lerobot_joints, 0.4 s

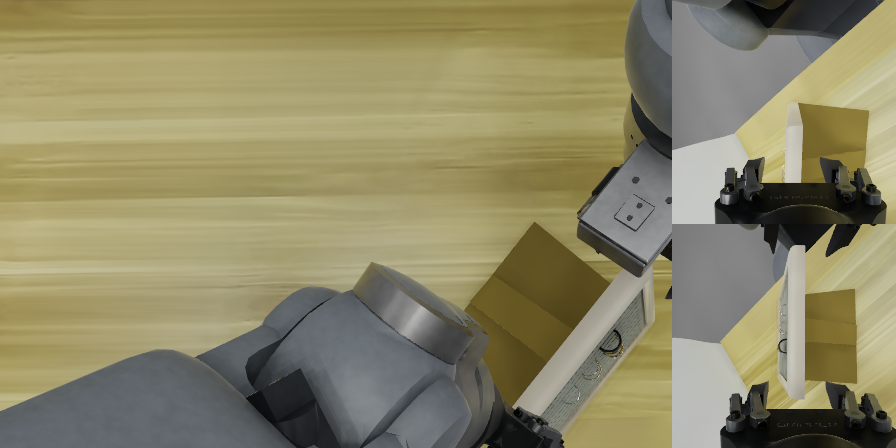R joints 55 74 -111 89 45 8 -83, 375 -180 249, -40 -22 -89, 55 72 -43, 59. L joints 115 77 -67 -117 14 -29 -5, 260 -86 245, -26 -48 -84, 51 67 -54, 59. Camera 415 72 829, -1 -2 -100, 1 -100 2
{"right_j1.pos": 55.5, "right_j2.pos": 74.1, "right_j3.pos": -111.2, "right_j4.pos": 88.9, "right_j5.pos": 44.7, "right_j6.pos": 8.4, "right_j7.pos": -82.7, "right_grip.pos": 58, "left_j1.pos": 114.7, "left_j2.pos": 77.1, "left_j3.pos": -66.8, "left_j4.pos": -117.4, "left_j5.pos": 14.1, "left_j6.pos": -28.6, "left_j7.pos": -4.9, "left_grip.pos": 58}

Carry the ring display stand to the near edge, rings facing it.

{"right_j1.pos": 54.8, "right_j2.pos": 75.5, "right_j3.pos": -115.2, "right_j4.pos": 91.1, "right_j5.pos": 44.8, "right_j6.pos": 8.2, "right_j7.pos": -77.4, "right_grip.pos": 59, "left_j1.pos": 121.2, "left_j2.pos": 77.2, "left_j3.pos": -69.3, "left_j4.pos": -116.3, "left_j5.pos": 15.4, "left_j6.pos": -26.0, "left_j7.pos": -1.2, "left_grip.pos": 59}
